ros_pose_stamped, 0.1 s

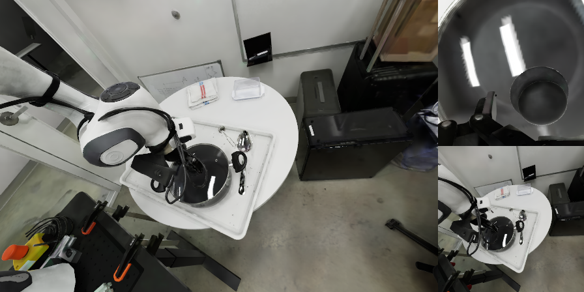R 456 -109 157, 0 0 -100, -3 100 0, 88. Camera 351 -440 640, 37 47 -81, 48 -84 -27
pose: {position: {x: 0.4564, y: -0.1093, z: 0.1572}, orientation: {x: 0.014, y: -1.000, z: -0.001, w: 0.001}}
gripper: {position: 0.0880}

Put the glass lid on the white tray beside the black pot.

pose: {position: {x: 0.4602, y: -0.1104, z: 0.1454}, orientation: {x: 0.015, y: -1.000, z: -0.002, w: 0.000}}
